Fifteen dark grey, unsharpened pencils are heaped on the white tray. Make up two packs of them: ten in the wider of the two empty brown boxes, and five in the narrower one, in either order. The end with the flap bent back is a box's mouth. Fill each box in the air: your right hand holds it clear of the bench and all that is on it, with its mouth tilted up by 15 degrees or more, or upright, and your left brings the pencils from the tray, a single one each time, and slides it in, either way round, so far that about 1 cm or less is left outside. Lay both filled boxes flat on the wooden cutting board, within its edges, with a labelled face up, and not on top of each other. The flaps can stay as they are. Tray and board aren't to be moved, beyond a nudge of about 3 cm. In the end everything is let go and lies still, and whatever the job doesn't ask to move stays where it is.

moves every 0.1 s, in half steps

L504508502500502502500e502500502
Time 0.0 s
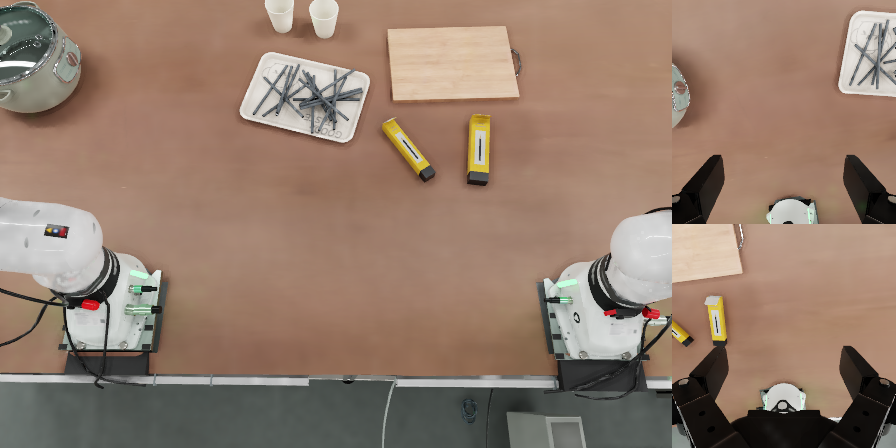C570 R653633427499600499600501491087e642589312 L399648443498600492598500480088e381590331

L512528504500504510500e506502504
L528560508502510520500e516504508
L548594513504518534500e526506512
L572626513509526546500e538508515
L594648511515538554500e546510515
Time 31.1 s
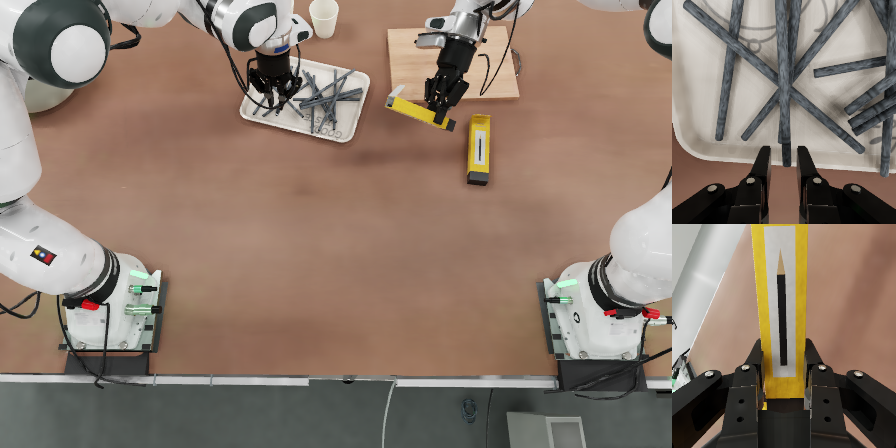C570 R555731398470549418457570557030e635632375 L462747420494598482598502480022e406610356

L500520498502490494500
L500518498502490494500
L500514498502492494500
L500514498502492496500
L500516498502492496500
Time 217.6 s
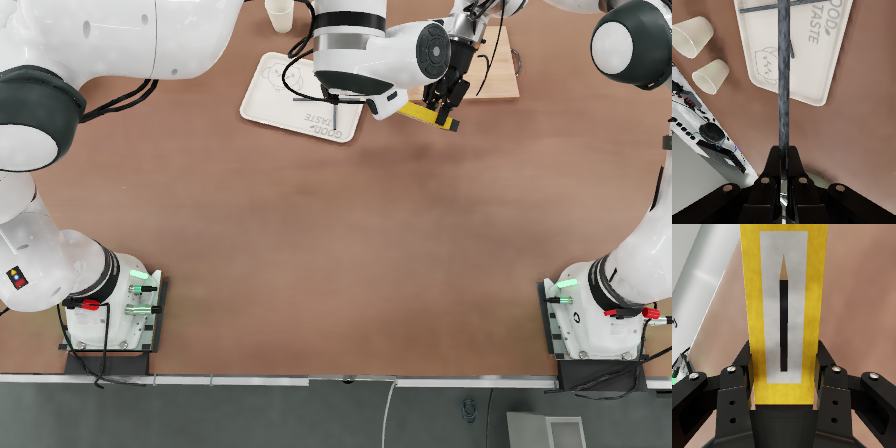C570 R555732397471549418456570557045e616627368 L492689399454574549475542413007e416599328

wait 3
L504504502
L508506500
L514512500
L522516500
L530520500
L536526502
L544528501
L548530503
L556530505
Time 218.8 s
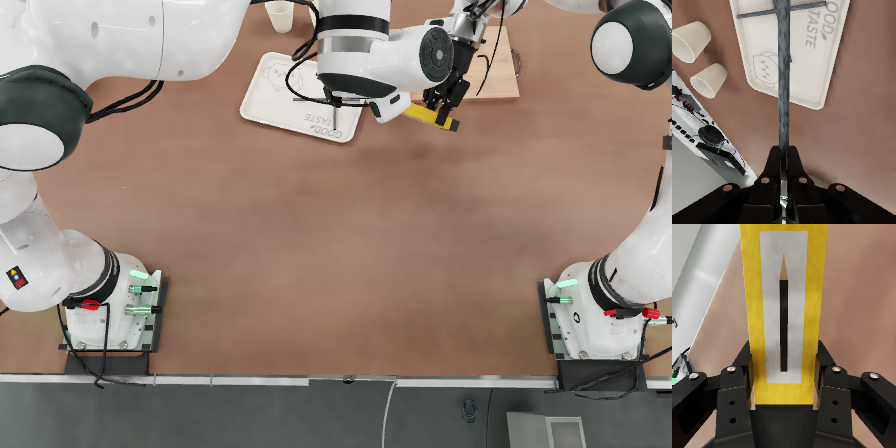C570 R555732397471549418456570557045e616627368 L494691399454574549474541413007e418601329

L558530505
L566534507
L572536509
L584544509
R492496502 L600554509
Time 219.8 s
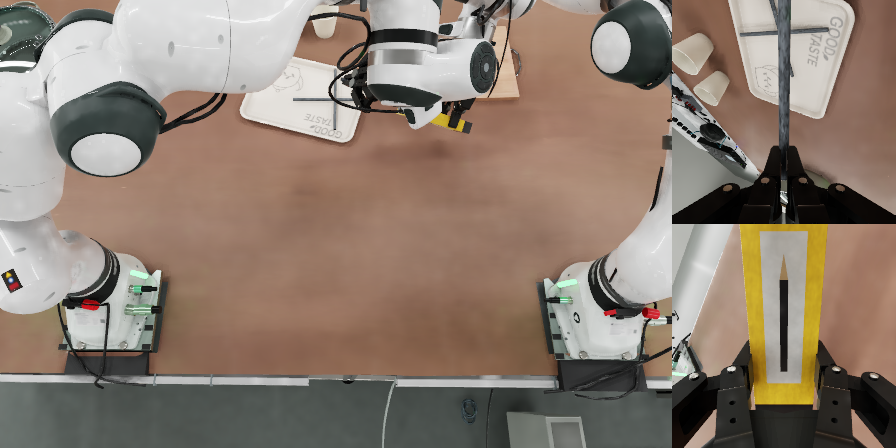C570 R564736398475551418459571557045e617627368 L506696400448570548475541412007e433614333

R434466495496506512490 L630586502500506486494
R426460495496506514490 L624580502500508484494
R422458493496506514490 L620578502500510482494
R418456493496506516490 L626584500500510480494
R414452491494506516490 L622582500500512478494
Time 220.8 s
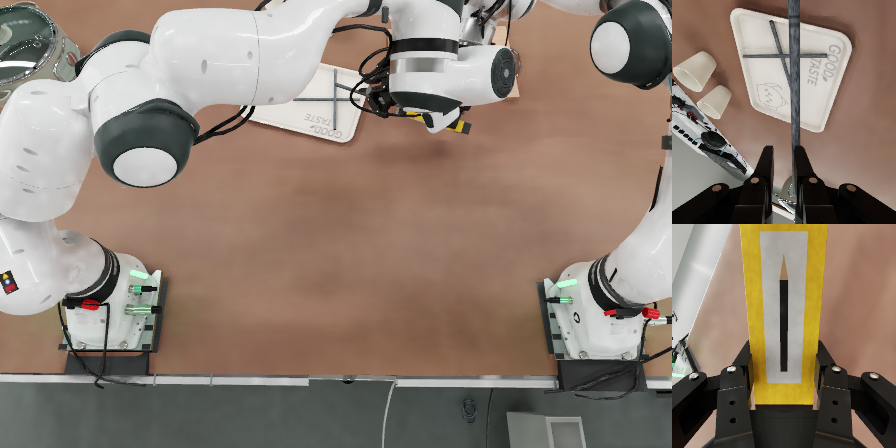C570 R561735398473551418457570557045e617628369 L517702400450572548474541412020e440624334

R436458495496504510490 L586570495502506486500
R474478502496506504490 L550546495504500494500
R498494508496506500490 L534526500504498496500
R506502508 L526516502506498496500
R508506506 L514506500506498498500
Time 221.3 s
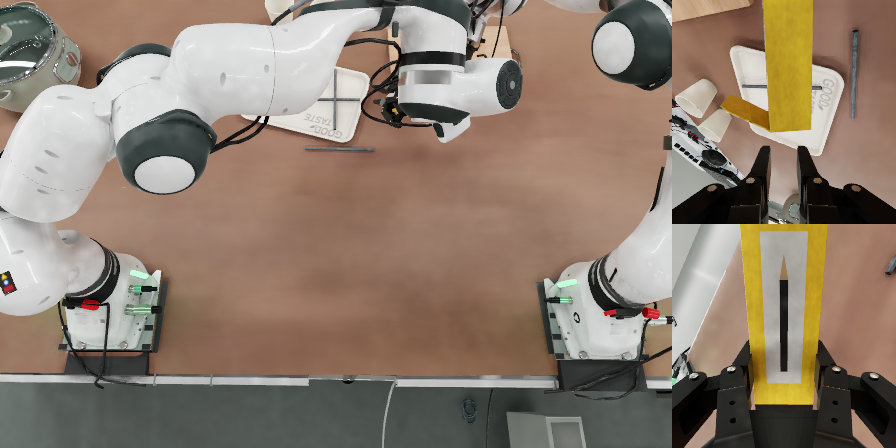C570 R555731397471549418456569557045e616626368 L523708399454574548473540412022e443629334

R504506504 L506500498506498498500
R500506502 L486486496
R498508500 L470472494504498498500
R498508498 L448466499500502498500
R498506500 L434466505496506498500
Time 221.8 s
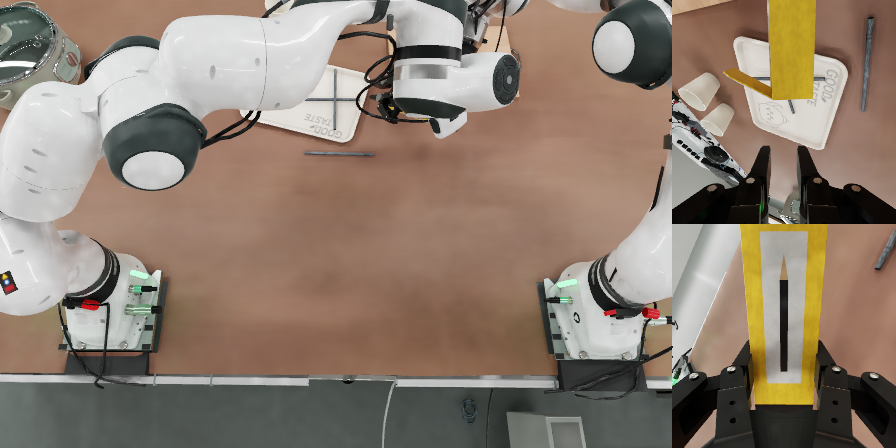C570 R555731397470548418457570557045e617627368 L520704400454574549473541413022e440624334

R496504500 L430482513486514498500
R496500502 L432498521478522498500
R496500502 L444526531470528500500
L454548537464532500500
L467564540462536501500
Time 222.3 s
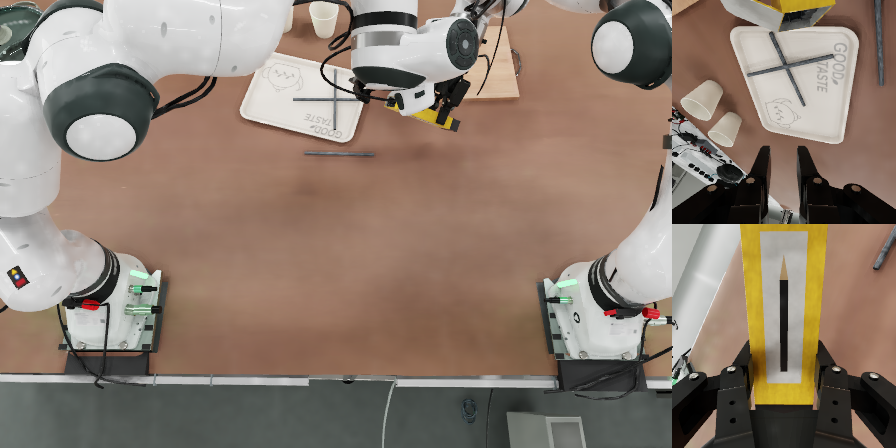C570 R555731398470548418457570557045e617627368 L509703409461580546458530414022e428613338

L477570542460538499500
L483570542462538499500
L487566540462538499500
L491564540462540497500
L495564540464542496500
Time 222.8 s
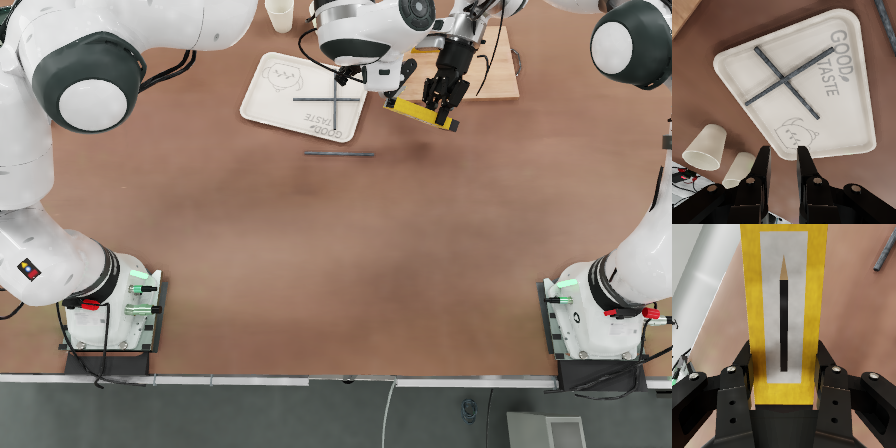C570 R555732397470548418457570557045e616627368 L504713421471588538435511425022e422612346

L497566542464542494500
L501570542464542494500
L503572542466544494500
L505572544468544492500
L507572544468544492500
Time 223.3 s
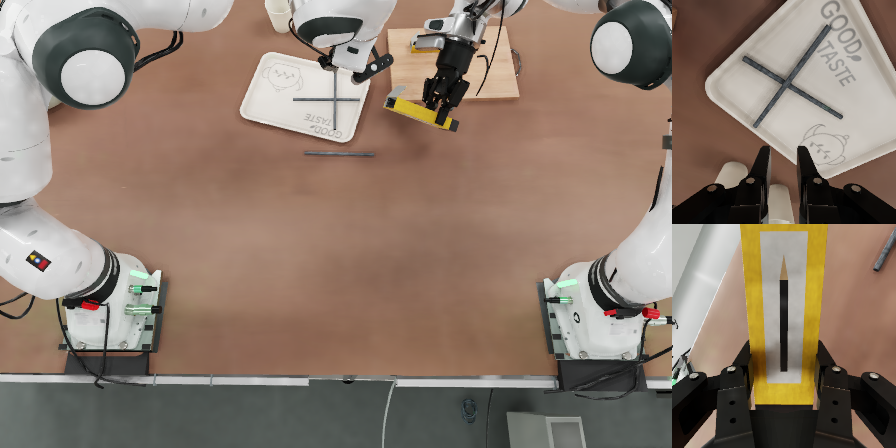C570 R555732397470548418457570557045e616627368 L500722431481594529415499447022e417615354

L509570546468544490500
L511566548470546490500
L513566552472546488500
L515566552472546486500
L515568552474544486500
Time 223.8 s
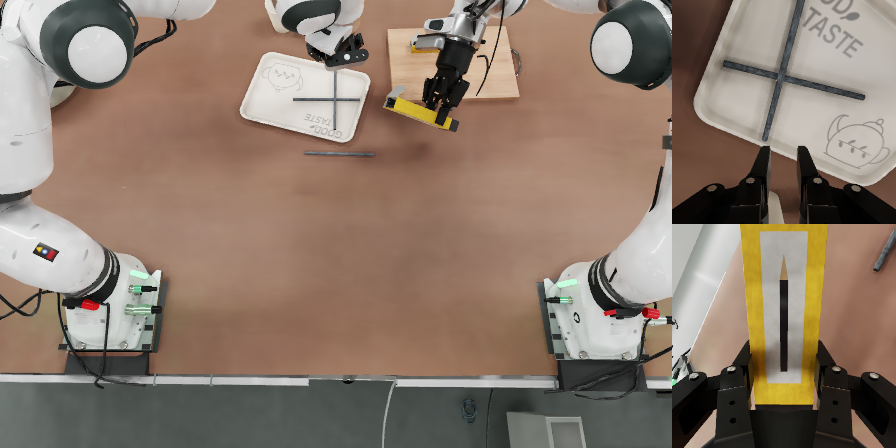C570 R555732397470548418457570557045e616627368 L496731441490598519403495478022e412621363

L517570548476540486500
L519572544478534486500
L522576534480526488500
L524578526484518490500
L528562516486510490500
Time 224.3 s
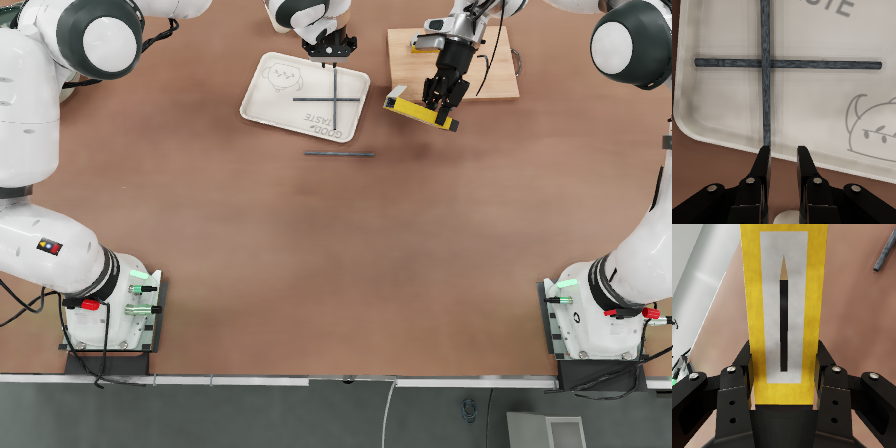C570 R555732397470548418457570557045e616627368 L495741448496599512400496500022e410630371

L528560508490504490500
L526554506492502492500
L522552504492500492500
L518548506494498494500
L518546506494498494500
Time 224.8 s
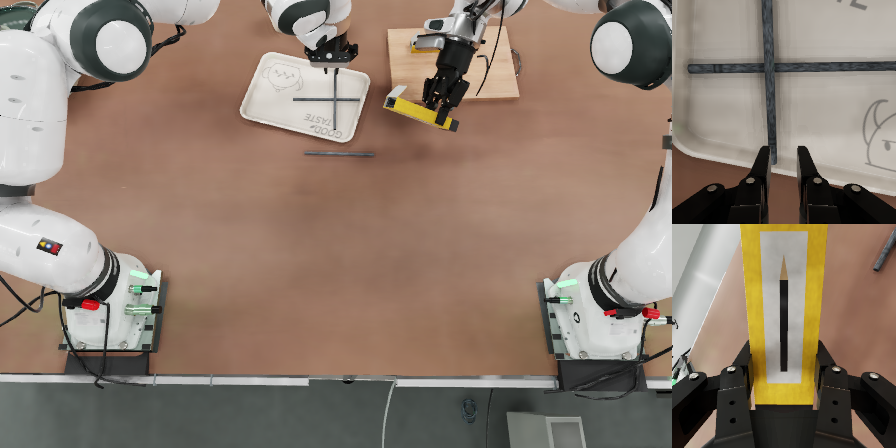C570 R555732397470548418457570557045e616627368 L496748448498600509400498502022e410635373

L516544508496498496500
L516542508496498496500
L514542508
L514542510
L514538510
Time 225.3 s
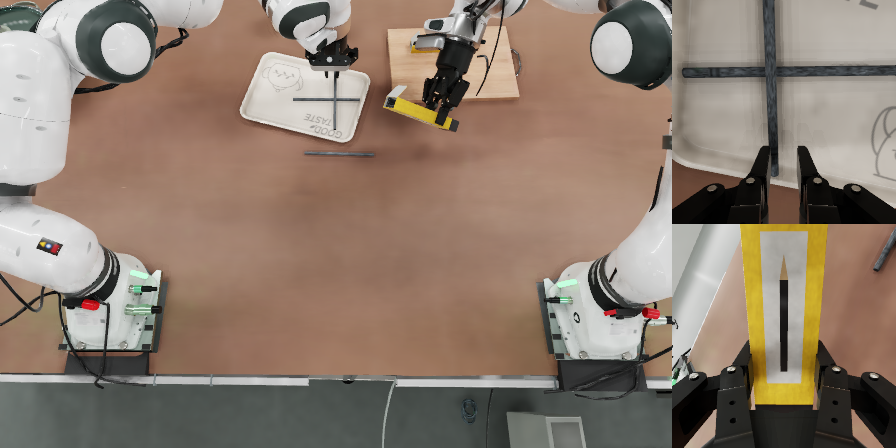C570 R555732397470548418457570557045e616627368 L496751448499600508400499502022e411637374

L514536510
L512530510
L512528510
L512524508
L512524508
L512524508
L512524508
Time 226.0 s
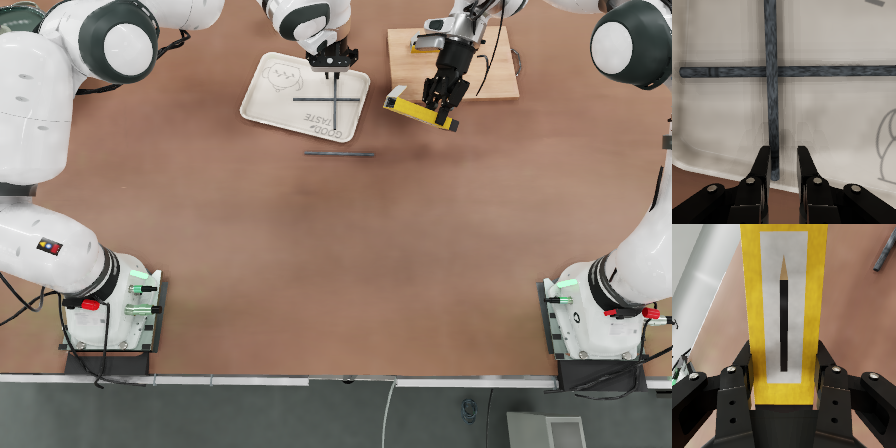C570 R555732397470548418457570557045e616627368 L497753449499600508400499502022e411639375

L512522508
L510518506
L506510504
L504502502
L500496500
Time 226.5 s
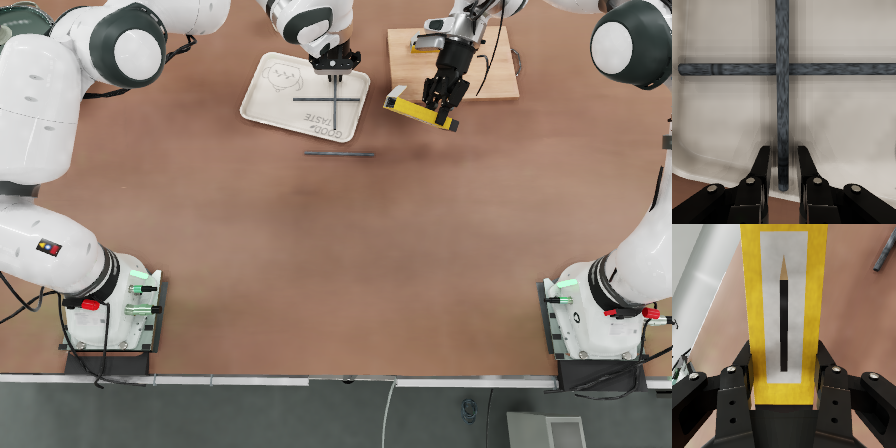C570 R555732397470548418457570557045e616627368 L498756450500600507400500501022e412642375

L498492500
L496494498
L494496496
L494496496
L494496496
L494496496
L494496496
L494496494
L496496494498500500478
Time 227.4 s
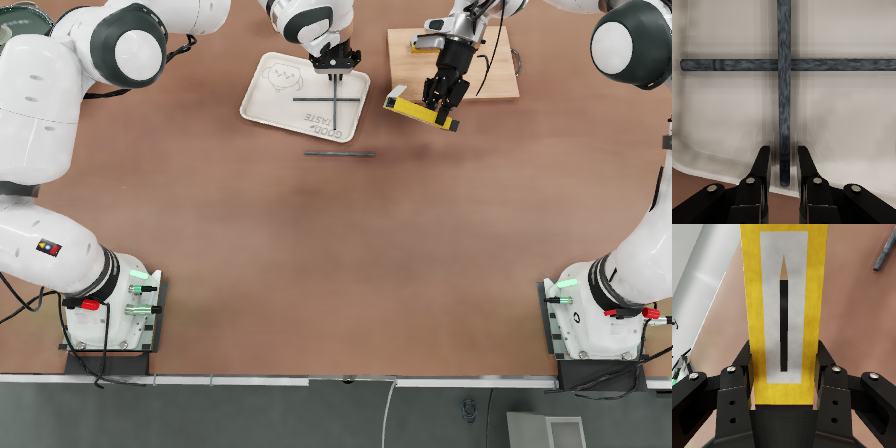C570 R555732397470548418457570557045e616627368 L499756450500600508400500501021e413642375

L496496494498500500478
L496498494498500500480
L494498494498500500493
L496500494498500500493
L496500496498498500493
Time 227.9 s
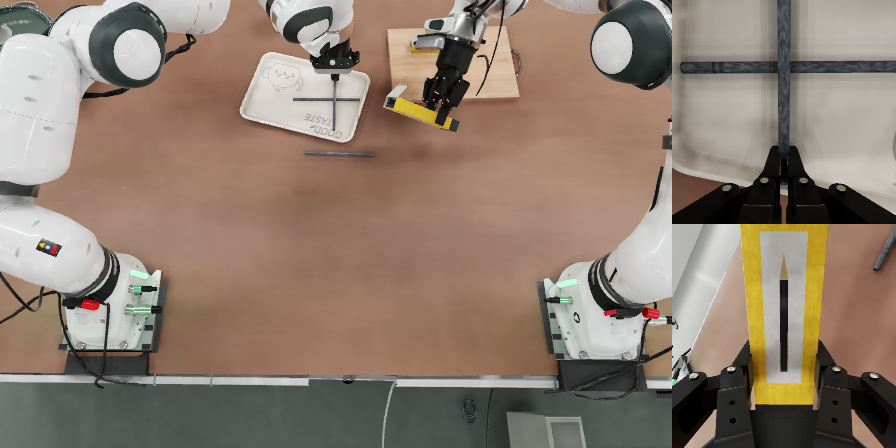C570 R555732397470548418457570557045e616627368 L498755450500600508400500502007e412641375

L498494498
L498488500
L498470496502496500493
L500454492504494502493
L496438482508486504493
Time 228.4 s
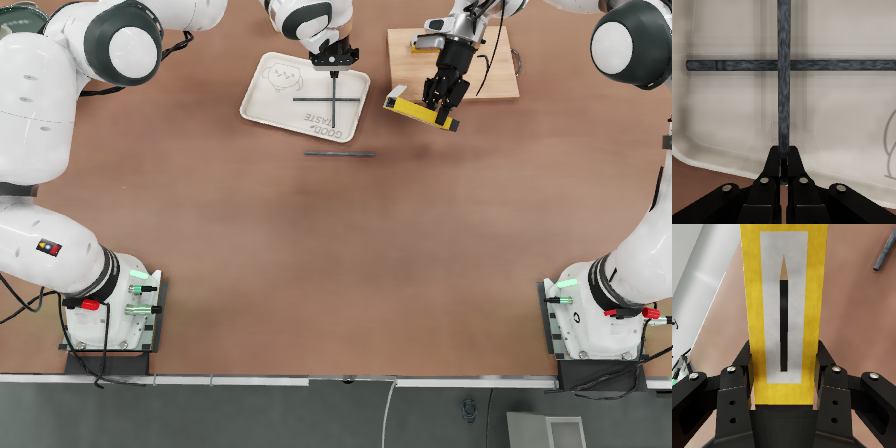C570 R555732397470548418457570557045e616627368 L498752450500600508400500501007e412638374

L494426474510476506493
L491426460516464510493
L489430452520458512493
L487436450526454514493
L485440452530452516493
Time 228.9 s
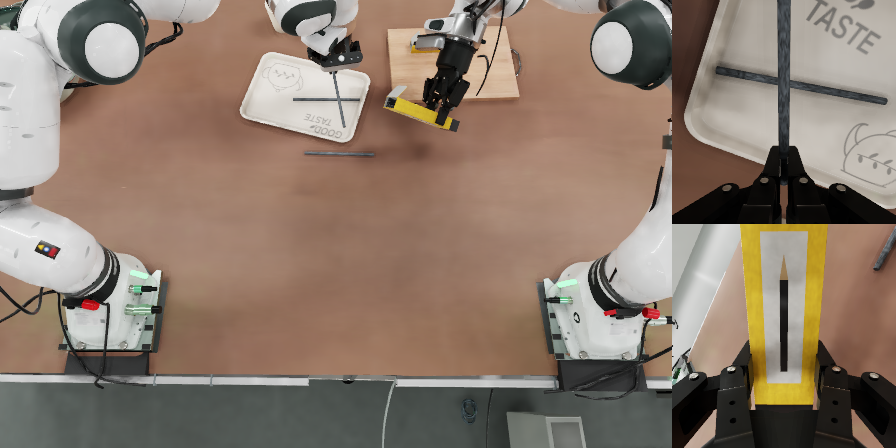C570 R555732397470548418457570557045e616627368 L497739442492599514403496478007e412626367

L483440456534452516493
L483438460538454515493
L486438464540456513493
L486436464540456511493
L488434464542458511493
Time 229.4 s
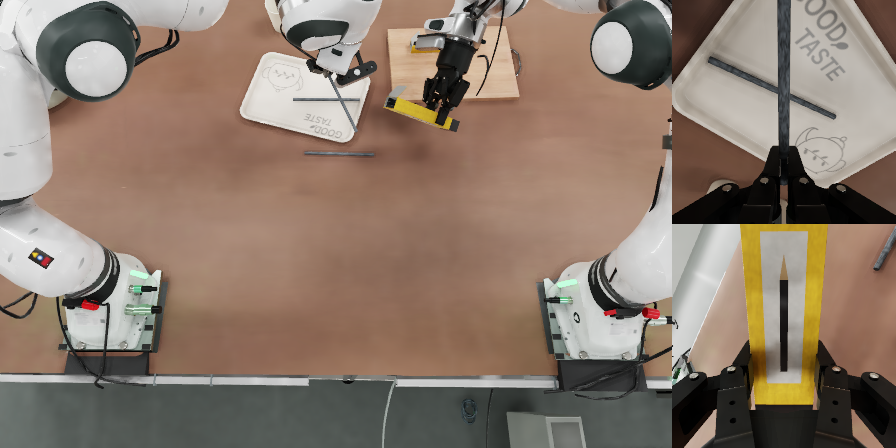C570 R555732397470548418457570557045e616627368 L493728431477594526414494449007e415615355

L490432466544460509493
L493428462544460507493
L495426460544460503493
L495420456544460499493
L495416454544460495493
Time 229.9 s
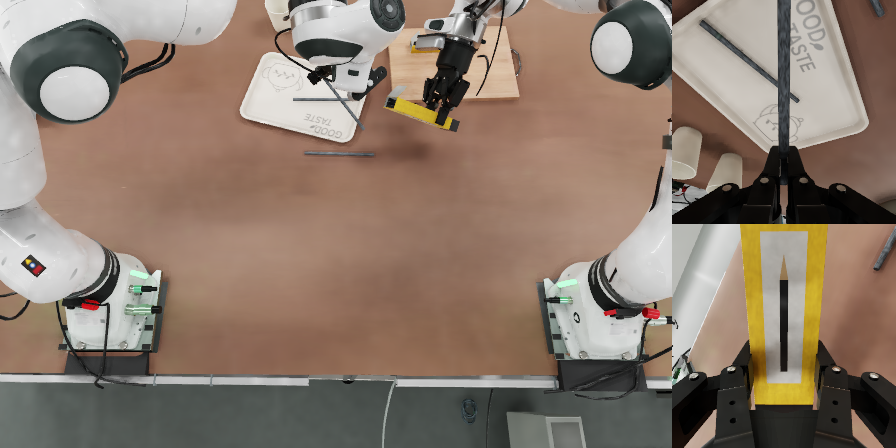C570 R555732397470548418457570557045e616627368 L489716420464586536432503426007e417608345

L493412452544462491493
L493410450544462489493
L493408450544462487493
L495408448544462485493
L503412450542464485493
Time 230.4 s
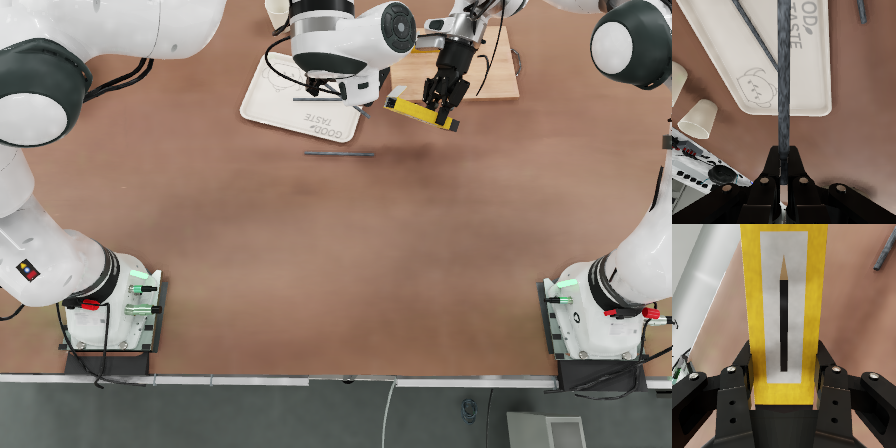C570 R555732397470548418457570557045e616627368 L486701408458580542456522413007e413600334

L509418450540464485493
L521434460536472486493
L534450468530476488493
L540470483522486490493
L544484495516492494493
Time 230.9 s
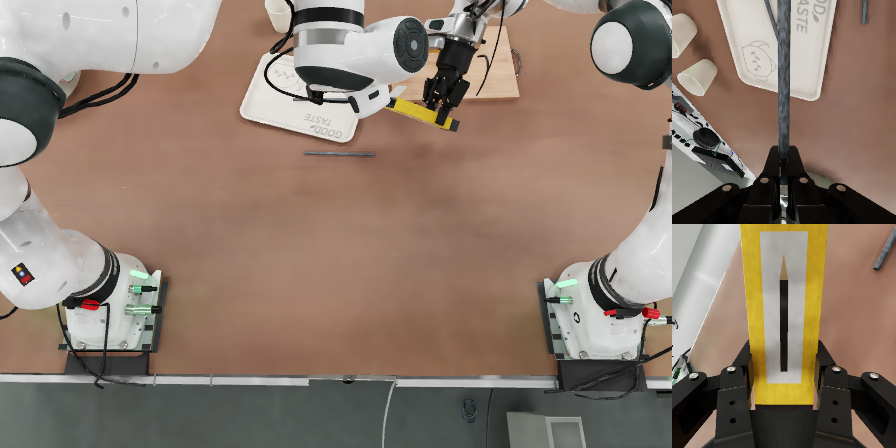C570 R555732397470548418457570557045e616627368 L485691399454576547472537412007e412597327

L546490505514496494493
L542492511512498496493
L542494513510498496493
L540496513510500496493
L540496513510500496493
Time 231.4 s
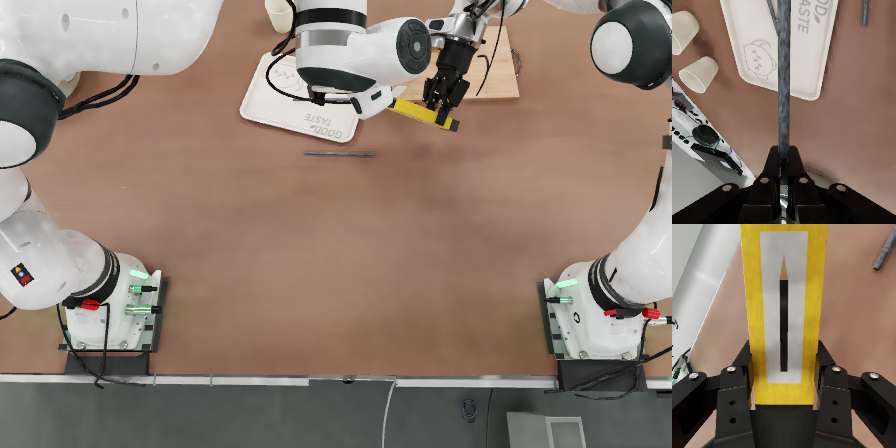C570 R555732397470548418457570557045e616627368 L486690399454575547473538412007e412597327

L540498513510500496493
L540498513510500496493
L538498513510500498493
L530498514508500498493
L518498510
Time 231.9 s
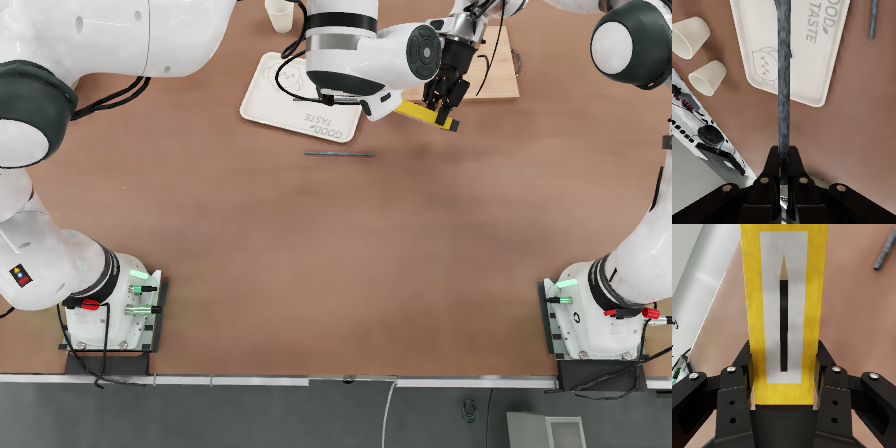C570 R555732397470548418457570557045e616627368 L490691400455574549474542413007e414598328

L506496508
L498494504
L494494502
L494494498
L494496498
L494496498
L494496498
L494496498
L494496498
L494496498
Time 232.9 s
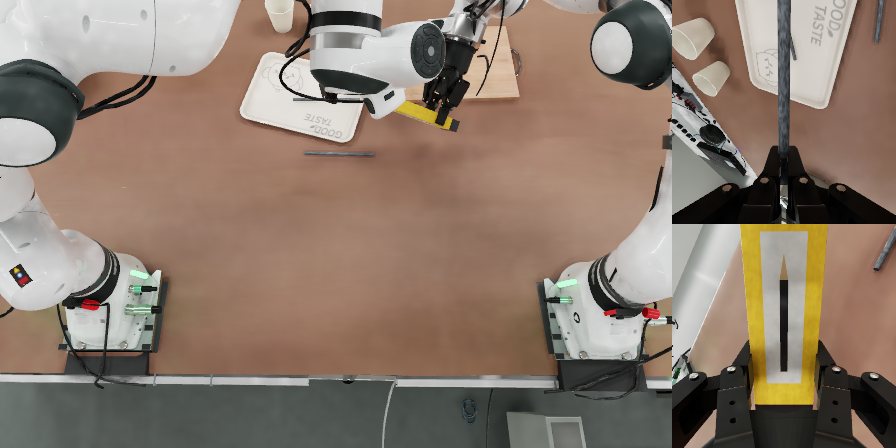C570 R555732397470548418457570557045e616627368 L491690401455574550475543413007e415599329

L494498498
L494500498
L496502498
hold
hold
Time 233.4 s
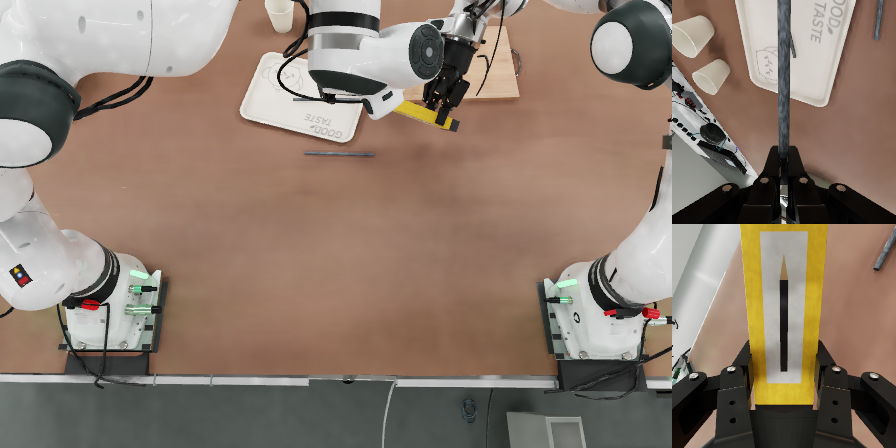C570 R555732397470548418457570557045e616627368 L491690400455574550474543413007e415599328

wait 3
L508504500
L512506500
L522512502
L530518502
L540524501
L548528503
L554532505
L558534507
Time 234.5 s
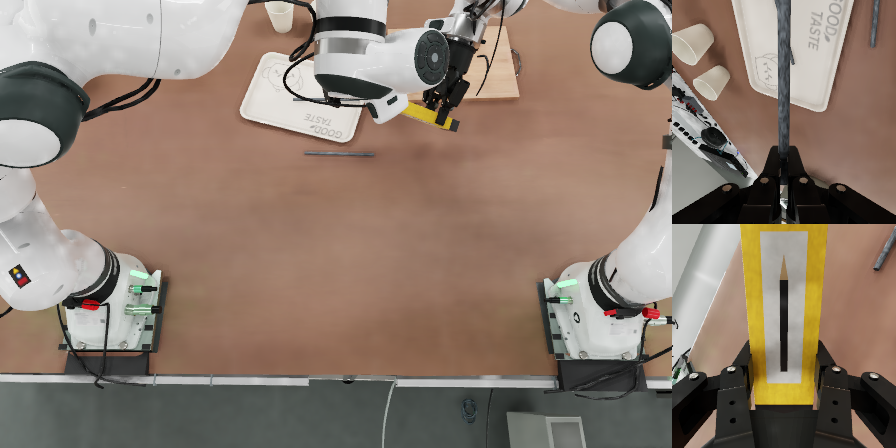C570 R555732397470548418457570557045e616627368 L494692400456574550473543414007e417601329

L564538509
L570540509
L580546511
L588552511
L596558511500494502493
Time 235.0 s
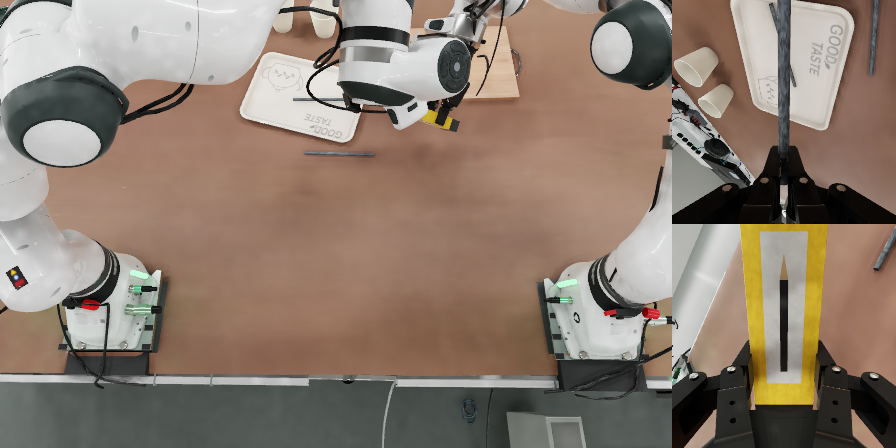C570 R555732397470548418457570557045e616627368 L505698400457575551472542414007e425607332

L600562509500494502493
L578550509502492502493
L574548507502492502493
L572548507502494502493
L566544503502494502493
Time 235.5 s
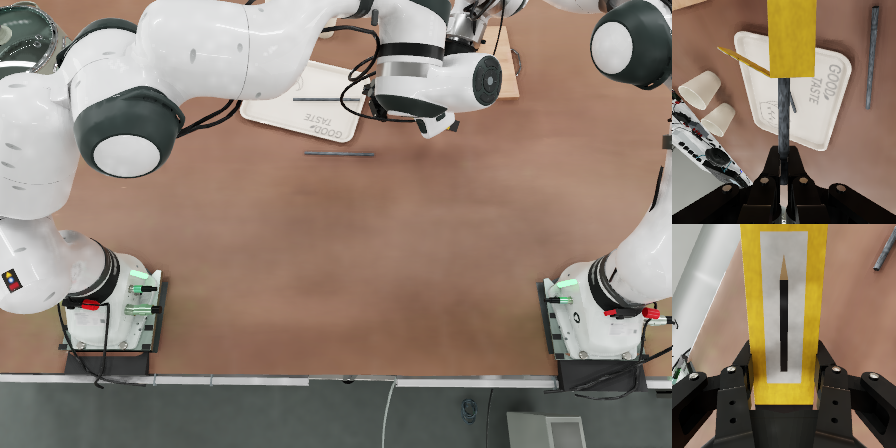C570 R555732397470548418457570557045e616627368 L518705400457575551473543414007e436620335

L560542501500494502493
L546536501500494502515
L534530502500496502515
L520522504500496504515
L512516504
